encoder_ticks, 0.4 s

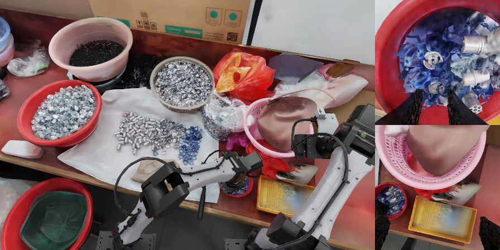R joints -36 85 109 -92 -15 -34, 261 -357 323, 45 0 -89, 2 -100 1, 94. L joints -60 124 97 -54 1 -86, 219 -165 46, 5 -15 -99, 42 -90 16, 28. Camera -83 5 947, 55 2 -84, 5 -100 0
1644,3012,3290,1005,1879,1665,94,1360,3458,3153,1432,2065,1071,28

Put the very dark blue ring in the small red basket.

1644,3012,3290,1005,1879,1665,94,1460,3314,3092,1370,2056,1186,28
